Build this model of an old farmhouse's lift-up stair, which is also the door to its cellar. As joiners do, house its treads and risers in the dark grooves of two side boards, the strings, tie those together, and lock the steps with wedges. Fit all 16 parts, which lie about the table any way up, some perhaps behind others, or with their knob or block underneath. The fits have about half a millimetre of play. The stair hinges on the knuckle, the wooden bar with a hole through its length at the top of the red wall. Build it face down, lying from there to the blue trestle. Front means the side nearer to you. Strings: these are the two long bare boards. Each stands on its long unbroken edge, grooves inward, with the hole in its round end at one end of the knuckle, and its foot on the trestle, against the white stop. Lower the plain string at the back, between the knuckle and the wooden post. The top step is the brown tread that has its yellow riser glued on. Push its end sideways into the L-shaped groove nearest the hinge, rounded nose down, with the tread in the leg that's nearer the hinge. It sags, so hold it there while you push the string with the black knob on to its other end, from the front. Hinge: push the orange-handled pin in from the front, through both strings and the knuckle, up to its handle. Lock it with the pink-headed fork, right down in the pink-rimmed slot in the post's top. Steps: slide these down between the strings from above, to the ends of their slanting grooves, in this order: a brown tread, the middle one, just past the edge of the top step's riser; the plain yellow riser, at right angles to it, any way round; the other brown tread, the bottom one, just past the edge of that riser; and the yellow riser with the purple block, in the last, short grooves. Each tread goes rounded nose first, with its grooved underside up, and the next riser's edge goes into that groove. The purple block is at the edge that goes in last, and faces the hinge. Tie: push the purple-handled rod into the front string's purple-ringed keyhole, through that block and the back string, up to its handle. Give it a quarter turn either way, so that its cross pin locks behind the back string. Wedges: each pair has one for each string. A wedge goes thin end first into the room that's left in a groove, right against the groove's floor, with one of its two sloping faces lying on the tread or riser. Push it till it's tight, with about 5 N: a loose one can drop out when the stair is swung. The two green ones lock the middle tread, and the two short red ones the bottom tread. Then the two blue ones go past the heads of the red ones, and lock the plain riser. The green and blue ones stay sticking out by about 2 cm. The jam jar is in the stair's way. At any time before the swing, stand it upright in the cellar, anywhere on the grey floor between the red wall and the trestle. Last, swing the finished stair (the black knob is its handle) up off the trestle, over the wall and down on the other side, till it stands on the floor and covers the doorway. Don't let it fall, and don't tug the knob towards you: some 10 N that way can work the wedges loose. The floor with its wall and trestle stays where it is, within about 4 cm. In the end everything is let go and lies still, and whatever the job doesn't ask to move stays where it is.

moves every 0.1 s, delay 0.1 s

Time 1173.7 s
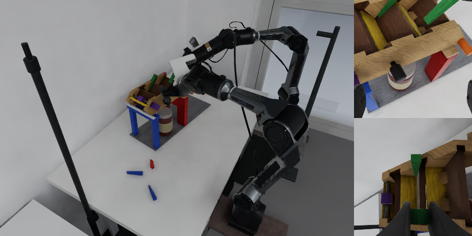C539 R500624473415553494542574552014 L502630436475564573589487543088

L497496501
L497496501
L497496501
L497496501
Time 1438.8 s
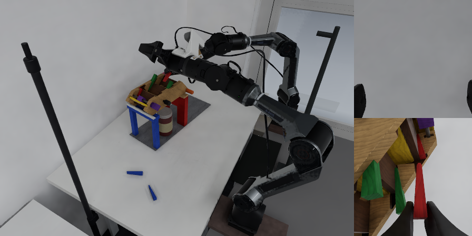C539 R491625466415553503449419471009 L479585417420500561548562563088

R503493501 L503485503499501509500
R503494501 L503485503499501509500
R503494501 L504485504498502509500
R503494501 L504486505498502509500
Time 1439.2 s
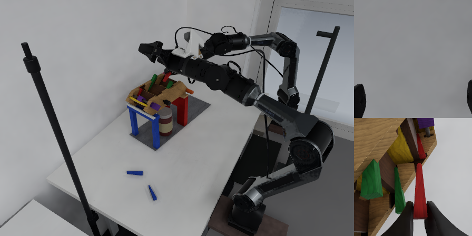C539 R491625466415553503449419470009 L479585417420500560547561563088

R503493501 L504486504498502509500
R503494501 L504485504499502509500
R503494501 L504485504499502509500
R503494501 L503485503499501509500
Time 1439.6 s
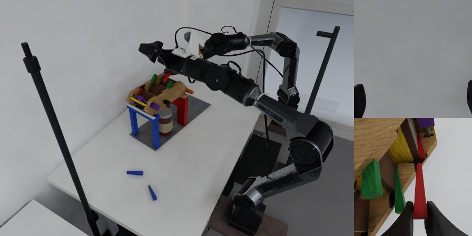C539 R491625466415553503449420470009 L479585417420500561548562563088

R503494501 L503485503499501509500
R503494501 L503485503499501509500
R503494501 L503485503499501509500
R502495501 L504485504498502509500
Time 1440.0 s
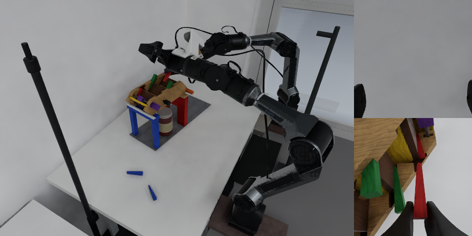C539 R491624466415553503449419470009 L479585417420500560548561563088

R501497501 L504485504498502509500
L504485504498502509500
L503485503499501509500
L503485503499501509500
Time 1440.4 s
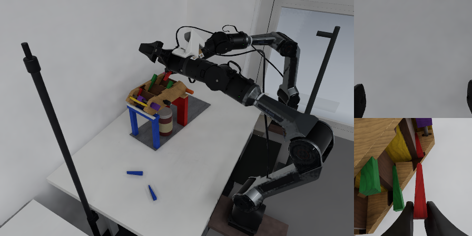C539 R491623466415553503449419469009 L480585418421500561548562563088

L503485503499501509500
L503485503499501509500
L503485503499501509500
L504486504499501509500
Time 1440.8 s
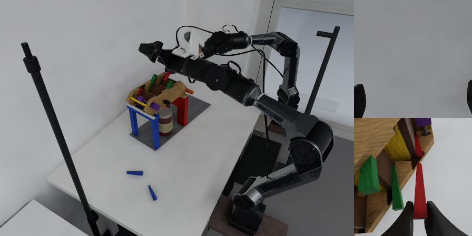C539 R491623466415552503449419469009 L479585417420500560548561563088

L504486504498502509500
L504486504498502509500
L504486505498502509500
L504486504499502509500
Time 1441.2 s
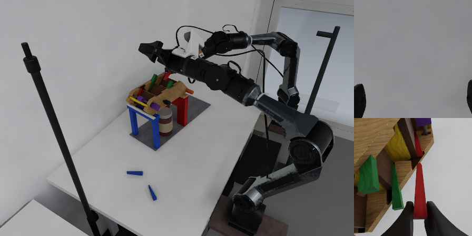C539 R491623466415552503449419469009 L479585417420500560547562563088

L504486504499502509500
L503486504499502509500
L503486504499501509500
L503485503499501509500
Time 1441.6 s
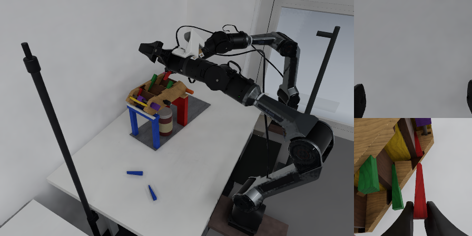C539 R491623466415552503449419469009 L479585417420500561548561563088

L503485503499501509500
L504486504498502509500
L504486504498502509500
L504486504498502509500
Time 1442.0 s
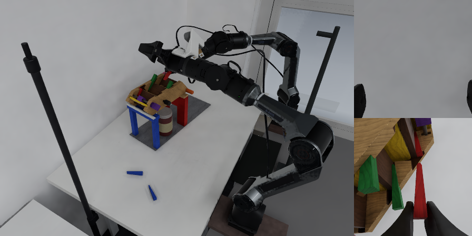C539 R491623466415552503449419469009 L479585417420500560547562563088

L504486504499502509500
L503485503499501509500
L503485503499501509500
L503485503499501509500
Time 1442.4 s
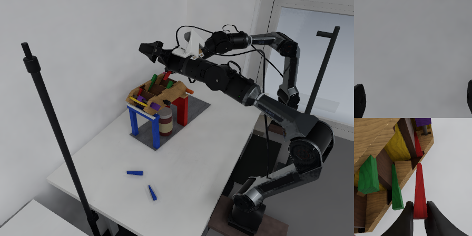C539 R491623466415552503449419469009 L479585417420500561548561563088

L503486503499501509500
L504486504499502509500
L504486504498502509500
L504486504498502509500
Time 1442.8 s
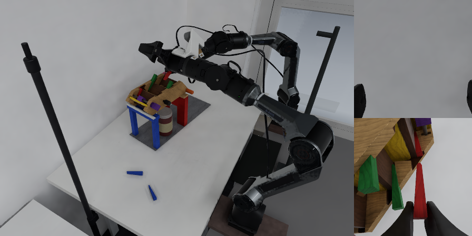C539 R491623466415552503449419469009 L479585417420500560547561563088

L504486504498502509500
L503485503499501509500
L503485503499501509500
L503485503499501509500
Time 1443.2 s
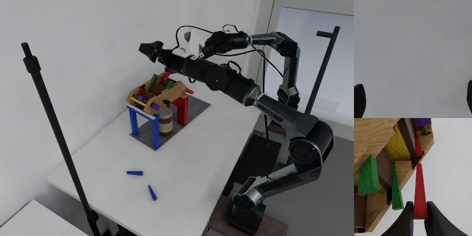C539 R491623466415552503449419469009 L480585418421500561548561563088

L503485503499501509500
L503486503499501509500
L503486504498501509500
L504486504498502509500
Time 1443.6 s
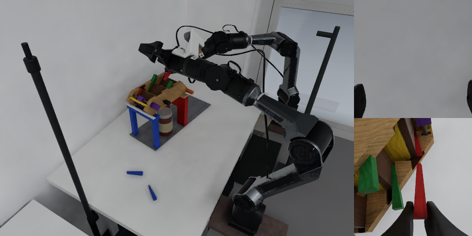C539 R491623466415552503449419469009 L479585417420500560547561563088

L504486504498502509500
L504486505498502509500
L504486504499502509500
L503486503499501509500
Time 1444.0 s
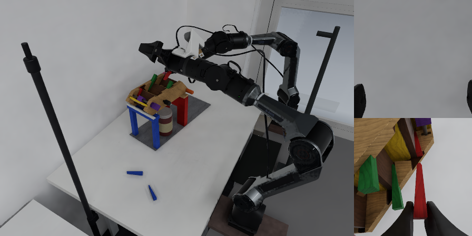C539 R491623466415552503449419469009 L479585417420500560547562563088

L503485503499501509500
L503486504499501509500
L504486504499502509500
L504486504498502509500
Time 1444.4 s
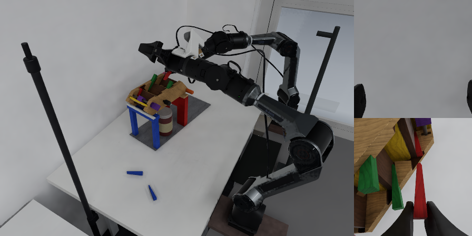C539 R491623466415552503449419469009 L479585417420500560547561563088

L504486505498502509500
L504486504498502509500
L504486504499502509500
L504486504499502509500
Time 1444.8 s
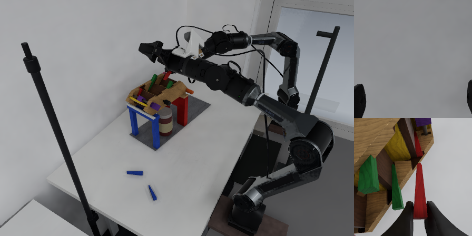C539 R491623466415552503449419469009 L479585417420500560547562563088

L503486504499501509500
L503485504498501509500
L503486504499501509500
L504486504498502509500
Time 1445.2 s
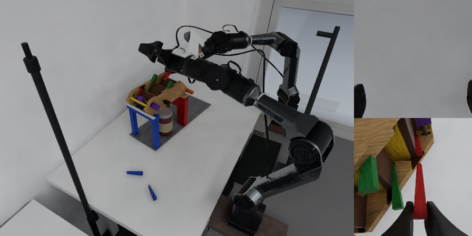C539 R491623466415552503449419469009 L479585417420499560547561563088

L504486505498502509500
L504486505498502509500
L504486504499502509500
L504486504499502509500
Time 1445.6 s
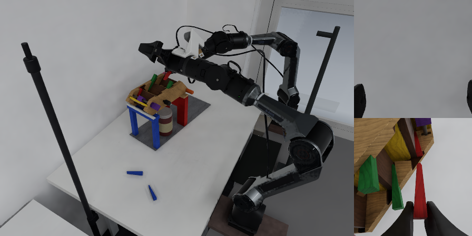C539 R491623466415552503449419469009 L479585417420500560547562563088

R495505495507497501493 L505490501501501502500
R489510490514494502493 L506494498504500495500
R484514486518492502493 L507498496506499489500
R481517484518491502493 L509499495507499486500
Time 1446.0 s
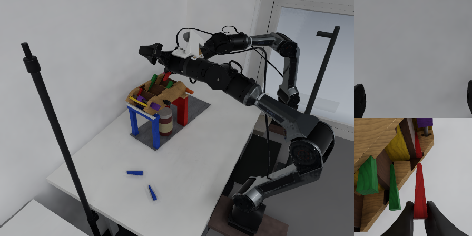C539 R489624464414551505452423458009 L480588416419506559552554566088

R484516486512493502493 L510499496507499486500
R488512488507496501493 L511500496507499486500
R492507493503498501493 L513501496507499485500
R496503496 L514501496507499485500
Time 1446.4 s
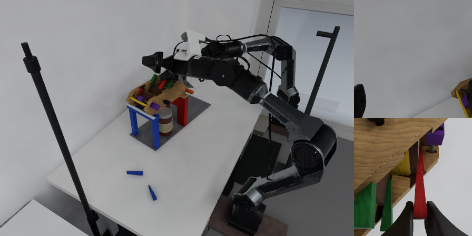C539 R485629460414550505455428447009 L485592414421521558561533572088

R498501498 L515502497507499485500
R498500499 L516503497506499485500
L517503497505499485500
L518503497505499485500
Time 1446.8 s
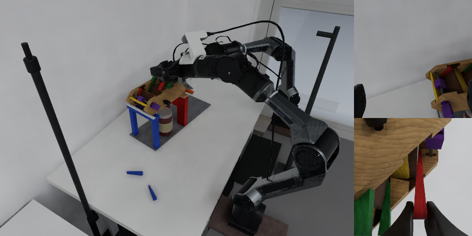C539 R485629460413550505456428446009 L493596413427536559566511575088

L520504496504499485500
L520504496504499485500
L512501498502499491500
L510500499501499494500
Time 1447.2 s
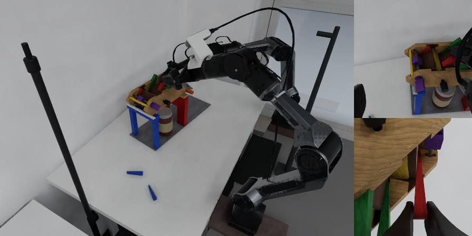C539 R485629460413550505456428446009 L502599412436547560566494575088

L508499499501499495500
L507499498501499496500
L504498499500499497500
L501497500500499499500
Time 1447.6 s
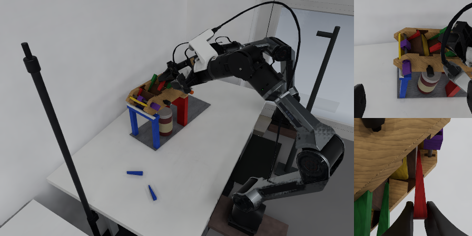C539 R485629460413549504456428447009 L508601411442554561564484575088

L500497500499499500500
L499497500499499500500
L499497500499499500500
L499497500500499500500
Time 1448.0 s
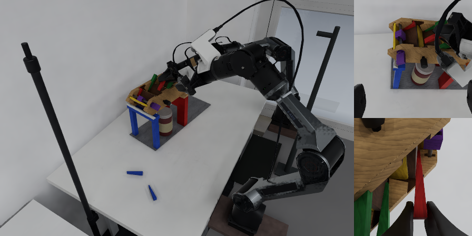C539 R485629460413549505456428447009 L512602410446558561563479575088

L496497500
L493496501499499504500
L490496501499498505500
L489496501499498505500
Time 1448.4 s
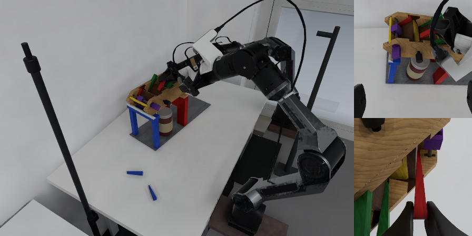C539 R485629460413549505456428447009 L514602410448559562562476574088

L489496501498498505500
L488496501498498506500
L488496501498498506500
L488496501498498506500
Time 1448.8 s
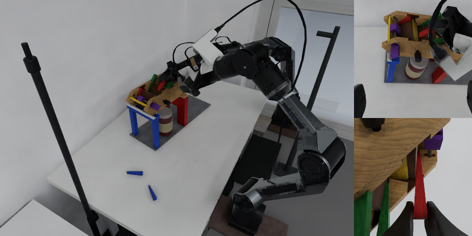C539 R485629460413549505456428447009 L514602410449559562562475575088

L488495501498498506500
L487495501498499506500
L487495500498499506500
L487496500498498506500
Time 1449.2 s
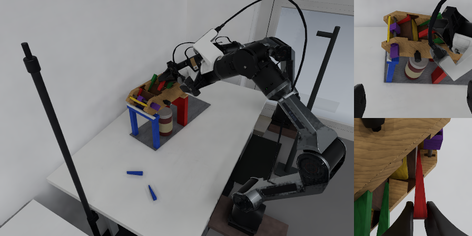C539 R485629460413549505456428447009 L514602410449559563562475574088

L487496501498498506500
L487496501498498506500
L487496501498498507500
L487496501498498507500
L487496501498498506500
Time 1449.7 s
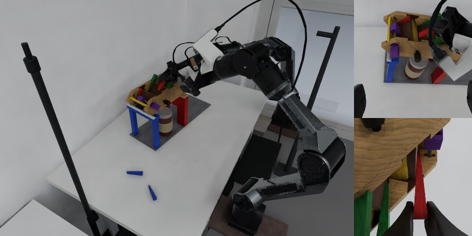C539 R485629460413549505456428447009 L514602410448559562562475575088

L487496501498499506500
L487496501498499506500
L487496501498498506500
L487496501498498506500
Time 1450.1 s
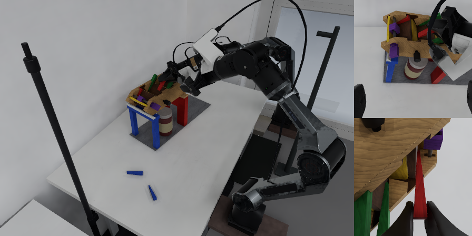C539 R485629460413549504456428447009 L515602410449559563562475574088

L486496500498498506500
L487497501498498507500
L487496501498498507500
L487496501498498506500
L486497501498498506500
L487497501498498506500
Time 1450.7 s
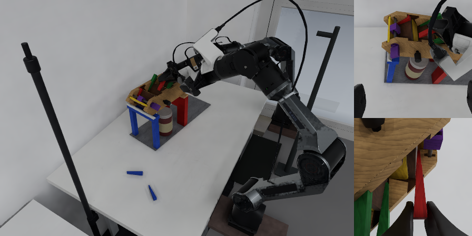C539 R485629460413549504456428447009 L514602410448559562562475575088

L487497501498498506500
R499501499 L487497501498498506500
R498502498 L487497501498498506500
R498503497 L487497501498498506500
R497504497499500501493 L488497501498499505500
R498503498 L491498502499499504500
R499502498 L494499502
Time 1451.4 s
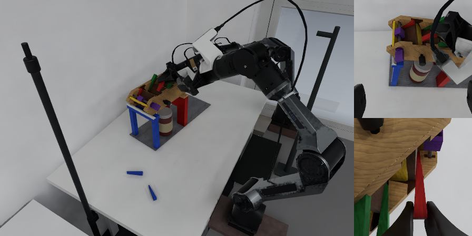C539 R484630459413548504457427447009 L512601410446558561562478576088

R500503499 L495499502
R501504500 L496499502
R501504500 L496500502
R501504500 L496500502
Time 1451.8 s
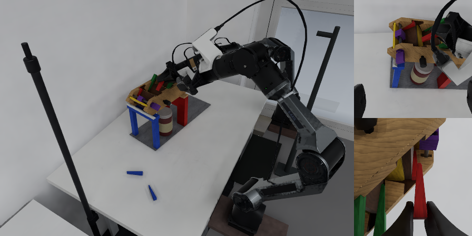C539 R484629459412548504457426447009 L512601410445557561562479576088

R501504500 L496500502
R501504500 L496500502
R501504500 L496500502
R501503500 L496500502
L496500502
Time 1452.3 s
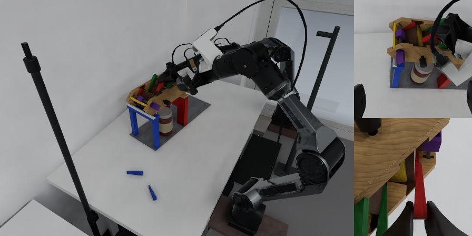C539 R484630459413548504457427447009 L512601410445557561562479576088

L496500502
L497500501
L497500501
L497500501
L497500501
L497500500
L498500501
L497500501
L497500500
L498500500
L497500500
L497500500
L497500500
L497500500
L497500500
L497500500
R498500498 L497500500
R497502497 L497500500
R496503495 L497500500
